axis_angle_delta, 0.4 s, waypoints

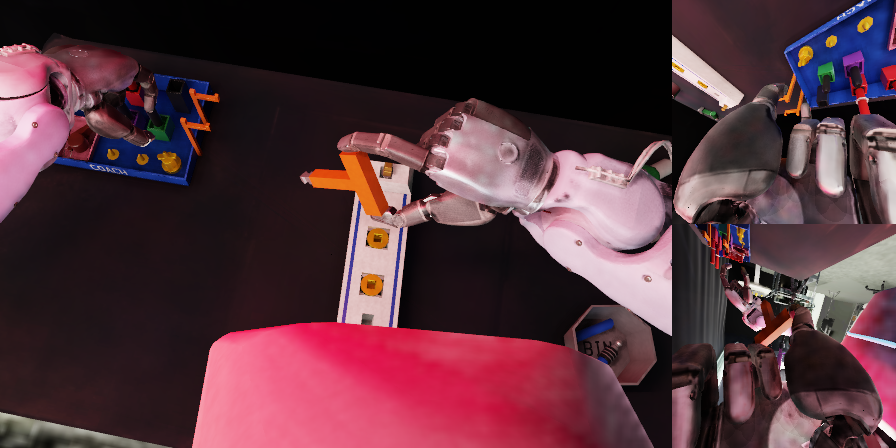R 409 29 279, 10 84 -53, -48 -43 -77, 73, tips -61 -47 201, -61 -137 202, -28 -75 101, -8 -76 93, 11 -84 84. L 520 338 134, 0 -15 -99, 98 22 -3, 35, tips -50 73 196, -47 116 195, -28 79 96, -7 80 91, 13 87 82. Camera 172 37 790, 34 4 -94, 13 -99 0

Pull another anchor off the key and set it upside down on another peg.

right position: -0.7 2.6 1.3; rotation: 0.33 0.93 -0.14 4.5; gripper: 3.0; thumb: 0.0 0.0 0.0
left position: 0.0 0.0 0.0; rotation: -0.60 0.60 -0.53 0.1; gripper: 3.7; thumb: 0.0 0.1 0.0; index: 0.0 -0.1 0.0; ring: 0.0 0.0 0.0
